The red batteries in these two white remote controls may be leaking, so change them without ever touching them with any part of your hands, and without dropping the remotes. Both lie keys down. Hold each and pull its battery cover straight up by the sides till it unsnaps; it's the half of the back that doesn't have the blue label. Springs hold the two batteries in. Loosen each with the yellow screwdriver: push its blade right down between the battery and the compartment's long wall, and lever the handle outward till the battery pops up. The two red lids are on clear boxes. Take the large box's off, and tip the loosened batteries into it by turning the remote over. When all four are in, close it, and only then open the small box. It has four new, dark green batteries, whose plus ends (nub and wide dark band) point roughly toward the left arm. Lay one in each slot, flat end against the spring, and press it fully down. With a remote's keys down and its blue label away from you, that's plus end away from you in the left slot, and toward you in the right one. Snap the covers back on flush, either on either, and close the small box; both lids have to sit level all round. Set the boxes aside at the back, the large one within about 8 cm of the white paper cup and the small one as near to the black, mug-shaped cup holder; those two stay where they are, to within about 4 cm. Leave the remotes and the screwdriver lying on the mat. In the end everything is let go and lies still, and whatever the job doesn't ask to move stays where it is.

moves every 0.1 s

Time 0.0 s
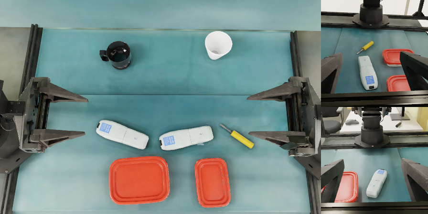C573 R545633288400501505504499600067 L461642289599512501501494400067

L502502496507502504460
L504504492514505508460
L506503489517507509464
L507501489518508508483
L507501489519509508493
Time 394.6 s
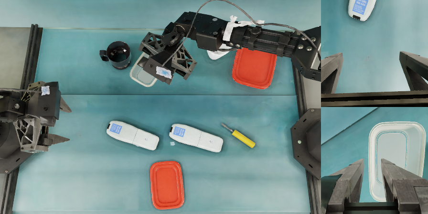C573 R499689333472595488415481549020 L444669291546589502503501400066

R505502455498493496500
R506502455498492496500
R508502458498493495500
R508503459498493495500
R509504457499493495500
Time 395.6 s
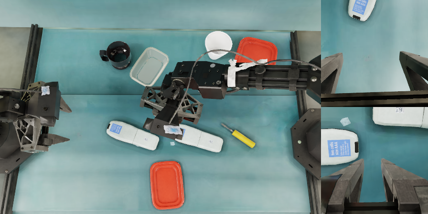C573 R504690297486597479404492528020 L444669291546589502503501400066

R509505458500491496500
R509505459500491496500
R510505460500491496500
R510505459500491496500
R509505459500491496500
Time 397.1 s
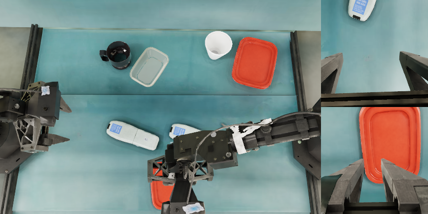C573 R512691258499597477400499497020 L444669291546589502503501400066

R501507490500498498500
R500508490
R500508489500497499500
R501508489501497498500
R500508492
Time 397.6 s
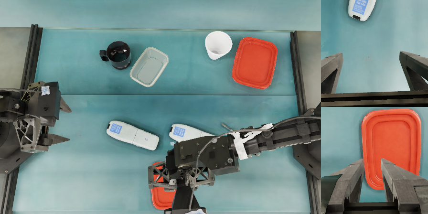C573 R512690255500597477400499494020 L444669291546589502503501400066

R499508495
R500509497
R499509498
R499509498
R499507498
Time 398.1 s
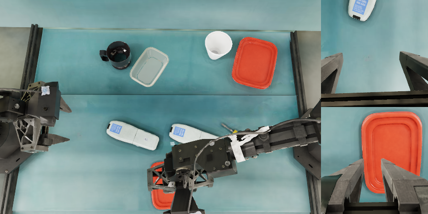C573 R512692254501597478400500493020 L444669291546589502503501400066

R500504499
hold
hold
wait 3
R504506500505500501500
R508510499511499501500
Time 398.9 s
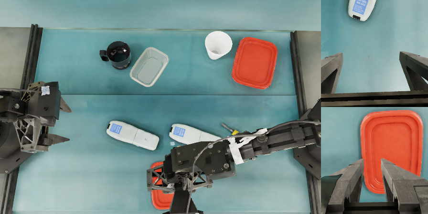C573 R512693254501598481400500494020 L444669291546589502503501400066

R512514498514497501500
R515516498515496501500
R511517501510497501500
R507518502505498500500
R504513505
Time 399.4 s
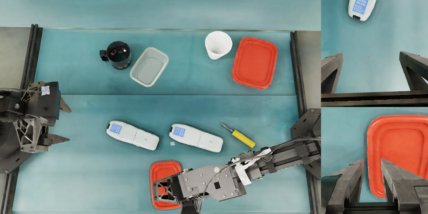C573 R515699253499600496400499490020 L444669291546589502503501400066

R504511505
R504511504
R504512503
R504511504
R504510503
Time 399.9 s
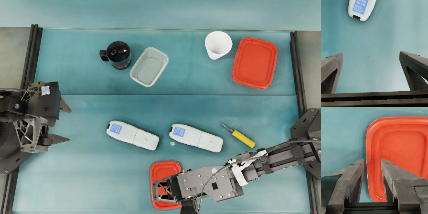C573 R514702253499600496400499490020 L444669291546589502503501400066

R504509503
R504509504
R505509504
R505508504
R505507504
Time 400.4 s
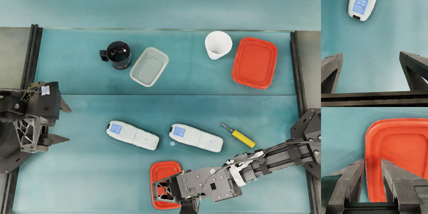C573 R514704253499600496400499490020 L444669291546589502503501400066

R504506503
R504505504
R505504504
R505504504
R505504504501500498490
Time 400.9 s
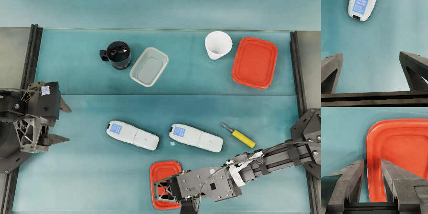C573 R515704253499600496400499490018 L444669291546589502503501400066

R504503503501500499490
R503502503501500499493
R502501502
R502501502
R501501502
R502502501500500499489
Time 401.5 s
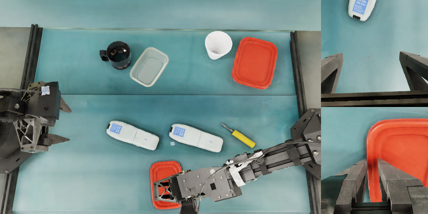C573 R515704253500600496400500490010 L444669291546589502503501400066

R501501501500500500489
R501502502500500500493
R501502501500500500493
R502502501500500499493
R501502501
hold
R501502502
R501502501
R501502501
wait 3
R500483500
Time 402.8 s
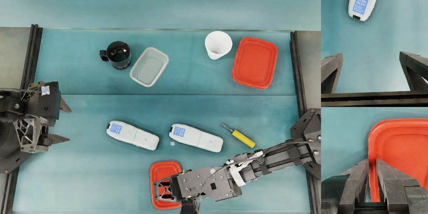C573 R515704253500600496400500490008 L444669291546589502503501400066

R499464500
R498459499
R491456496499499505493
R490465495499499506493
R490472496499500506493
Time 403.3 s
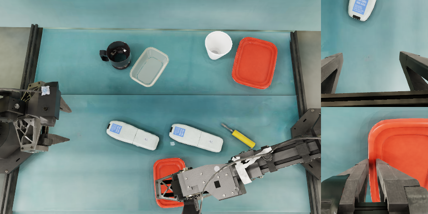C573 R518697255505600498401505490008 L444669291546589502503501400066

R487477510499503505493
R484478525499507505493
R481479536500509505493
R483480526500507505493
R484480525500506505493
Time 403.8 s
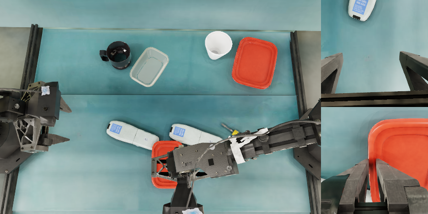C573 R515695266506600498400506501008 L444669291546589502503501400066

R484479527500507506493
R482479534500509506493
R484480527500507506493
R483480527500506506493
R483480528500506506493
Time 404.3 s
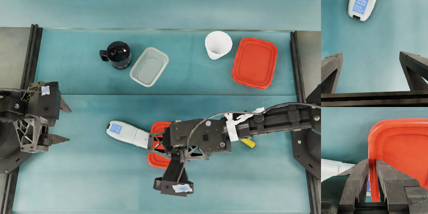C573 R513694279504600498401505512008 L444669291546589502503501400066

R482479535501508506493
R485482527501506505493
R485484528501506505493
R484484529501506505493
R482485537502507505493
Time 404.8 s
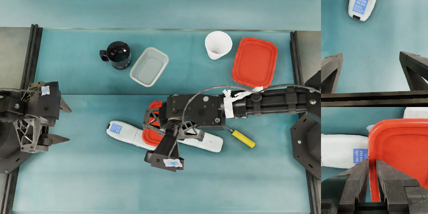C573 R509691293502600499403502523008 L444669291546589502503501400066

R486487528501505504493
R486488528501505504493
R485488530501506504493
R482486537502507505493
R486487529502505505493
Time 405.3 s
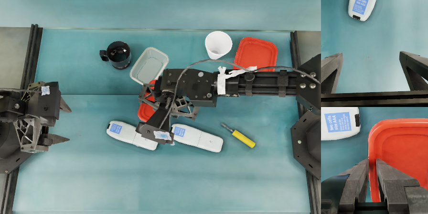C573 R507690308500600500406500534008 L444669291546589502503501400066

R486487529502505505493
R484486531502505505493
R483486538502506505493
R486486530502505505493
R487486531503505505493
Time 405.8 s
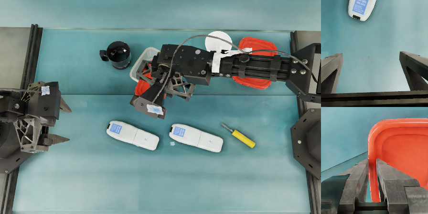C573 R504690322498600502410498543008 L444669291546589502503501400066

R484485532503504506493
R483485535503505506493
R486485530503504506493
R488491525503503504493
R488494519502502504493
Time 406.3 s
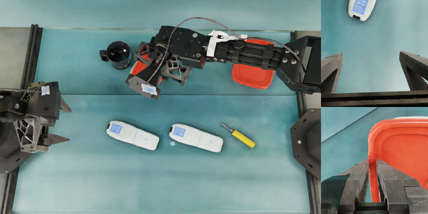C573 R502690334496600504413495549008 L444669291546589502503501400066

R488496515502502503493
R488494513502501504493
R489492513502501504493
R489490511502501504493
R490491510502501503493
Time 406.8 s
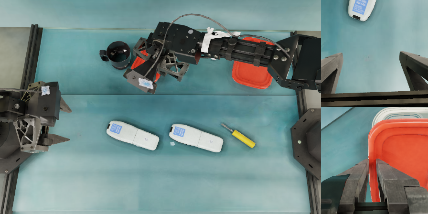C573 R500694338497600504414495551008 L444669291546589502503501400066

R489489508502500504493
R491491505501500504493
R491492503502500504493
R491492502502500504493
R492490501502499503493
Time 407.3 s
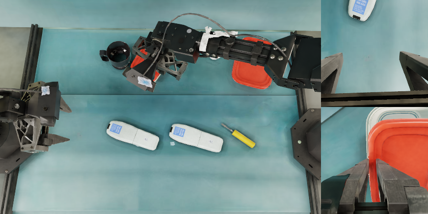C573 R500695340496600505415494552008 L444669291546589502503501400066

R493489501501499503493
R493488501501499503493
R492487500501499504493
R493488501502499503493
R493487501502500503493
R494489500501500503493
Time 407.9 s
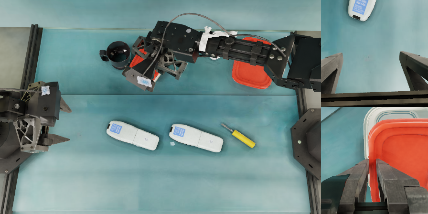C573 R499695340496600505414494551008 L444669291546589502503501400066

R496491500
R497491500
R498493499
R498494500
R499496499
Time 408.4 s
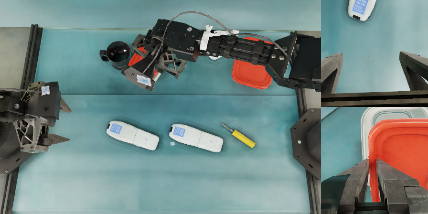C573 R498693340494600505415492551008 L444669291546589502503501400066

R499499498
hold
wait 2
R500500495501501499493
R499500490
R500499488502501499493
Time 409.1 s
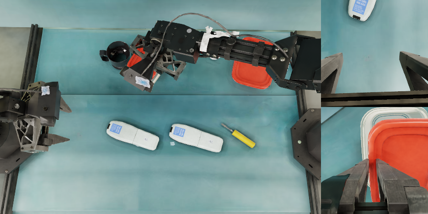C573 R498692339493600507415491552008 L444669291546589502503501400066

R502502490
R504506494
R504509498
R505510501
R505511500
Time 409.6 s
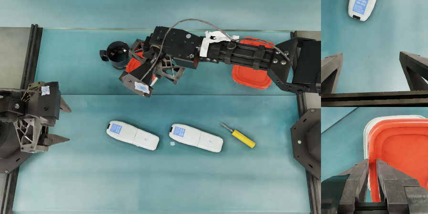C573 R497693337493599508415490552008 L444669291546589502503501400066

R504512500
R505511501
R505512499
R505512499
R505511500
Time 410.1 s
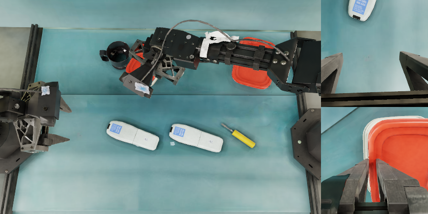C573 R497693337492599508415489552008 L444669291546589502503501400066

R505510499
R505511499
R505510500
R505509499
R503507500
R502507500
R501505501
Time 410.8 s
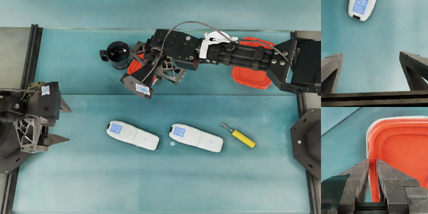C573 R498695337494600508415491552008 L444669291546589502503501400066

R501503500
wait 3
R500501500
R501502501
R501503501
R501504500
R500503500
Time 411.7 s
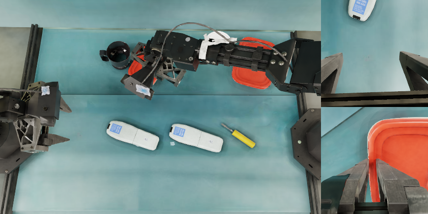C573 R498696336494600508415491552008 L444669291546589502503501400066

R501503500
R500503500
R500503500
R500502500
R499501500
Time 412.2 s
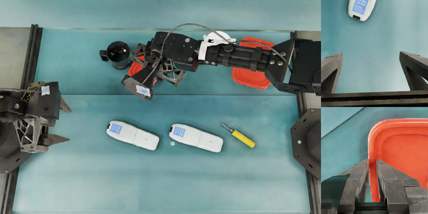C573 R498697336495600508415491552008 L444669291546589502503501400066

R501501498
R500500496
R501499495
R501499496
R500498497
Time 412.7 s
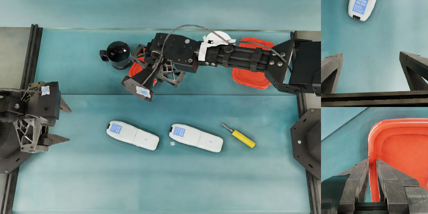C573 R498698336495600508415491553008 L444669291546589502503501400066

R500497497
R500497497
R500497497
R500497497500500501514
R500497498500500501510
R499497498500500500508
